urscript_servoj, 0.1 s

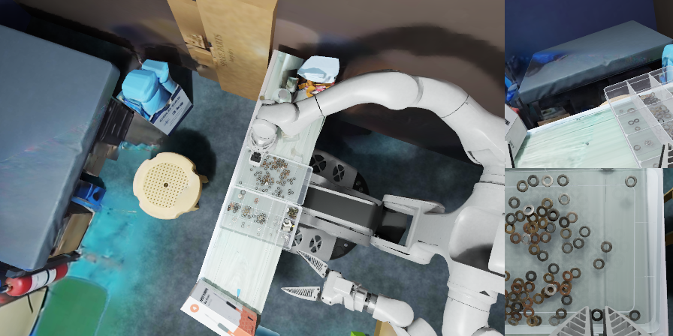R joints 14 -20 -120 -65 44 -31 60, 597 -79 46, 0 16 -99, 100 3 0, 9. L joints 167 42 -23 -165 -24 20 31, 360 269 158, 93 2 -37, -11 -95 -30, 119. Camera 556 99 1278, 4 -9 -99, -94 -34 0
servoj([0.2519, -0.3575, -2.0967, -1.1419, 0.7758, -0.5364, 1.0396]) # right
rq_move(235) # right
servoj([2.9187, 0.7291, -0.3986, -2.8825, -0.4203, 0.3567, 0.5490]) # left
rq_move(2) # left

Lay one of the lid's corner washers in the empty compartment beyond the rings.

servoj([0.2622, -0.3580, -2.0944, -1.1633, 0.7845, -0.5542, 1.0323]) # right
rq_move(237) # right
